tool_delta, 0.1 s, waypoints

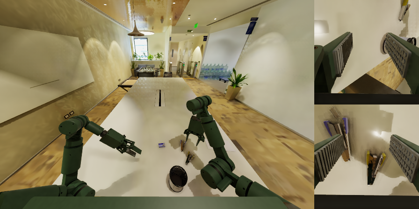R 253 563 401, 1 100 1, 85 0 -53, 63. L -124 530 301, 71 71 -6, 70 -71 -11, 46. Base. Camera 646, 0 52 85, 100 0 0

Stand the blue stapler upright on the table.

R500500500500500500501 L500500500501500500499 B514505500
